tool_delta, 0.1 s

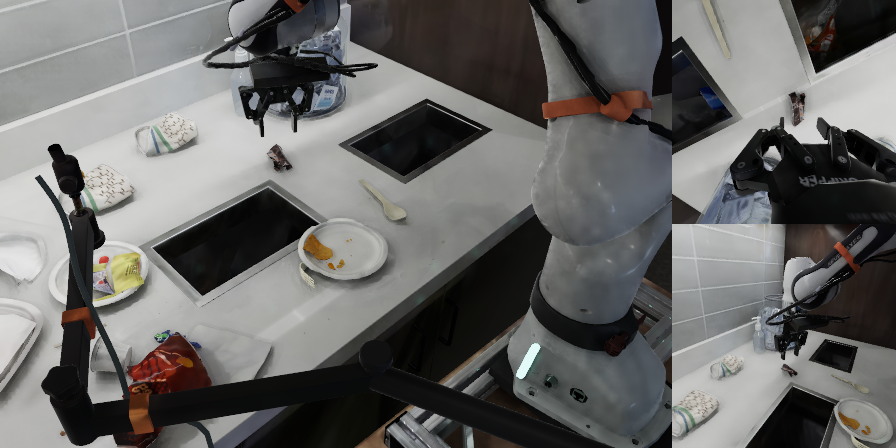R -106 652 1050, -1 100 0, -96 -1 -27, 61. Camera 726, 1 65 76, 100 -1 0

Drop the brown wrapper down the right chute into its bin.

R501499501500500499499
